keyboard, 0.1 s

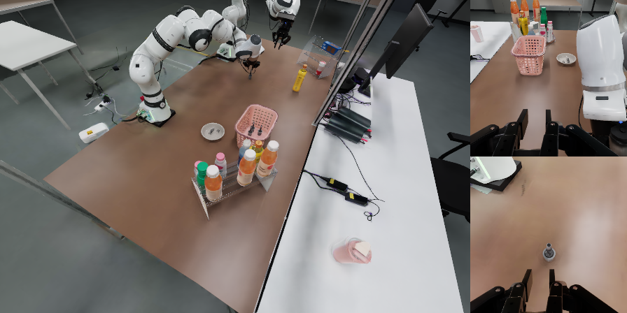R 178 743 1446, 4 82 57, 100 0 -7, 27. L 334 531 1356, -33 56 -76, -92 -1 40, 28. Camera 876, 6 81 59, 100 -7 0

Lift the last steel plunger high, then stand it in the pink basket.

-
